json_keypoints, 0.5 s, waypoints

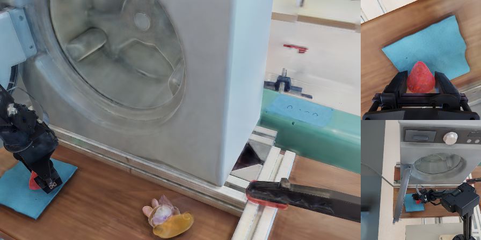R 256 157 30, 19 11 -98, 31 93 17, 40. Camera 54 -212 433, 66 38 -64, 48 -88 -3
{"arm": {"points": [233.5, 144.0, 147.1, 246.6, 129.3, 25.0, 265.3, 185.1, 34.9]}}

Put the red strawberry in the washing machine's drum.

{"arm": {"points": [252.5, 117.7, 227.4, 284.7, 120.3, 111.4, 287.2, 139.9, 114.2]}}
